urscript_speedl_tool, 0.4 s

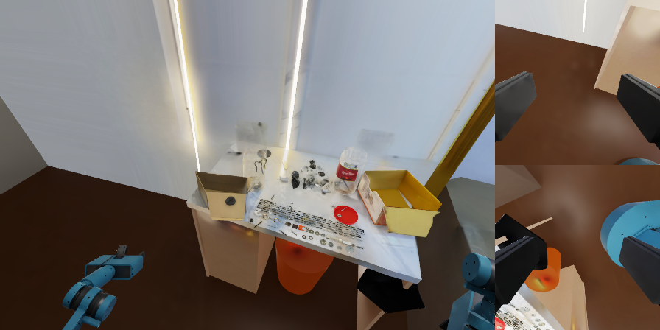R 499 727 183, 0 100 0, -68 0 -74, 72. L -431 813 468, -2 67 74, 100 3 0, 72. Base. Head 0 39. Camera 857, 0 63 78, 100 0 0

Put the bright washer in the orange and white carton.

speedl(in_tool([0.000, 0.000, 0.000, 0.00, 0.00, 0.00]), a=5) # right
rq_move(0) # right
speedl(in_tool([0.000, 0.000, 0.000, 0.00, 0.00, 0.00]), a=5) # left
rq_move(0) # left
set_base([0.049, -0.002, 0.098])
set_head([0.00, 0.00])
